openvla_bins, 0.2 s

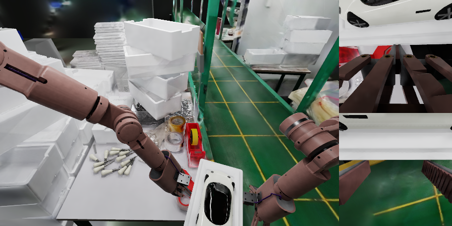R 233 324 498, -17 75 64, 34 -57 75, 81. L 58 266 539, 44 69 57, -33 72 -61, 0. Base. Camera 675, 0 -79 -61

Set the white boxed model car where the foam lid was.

128 128 128 128 128 128 255 128 128 128 128 128 128 0 125 135 128
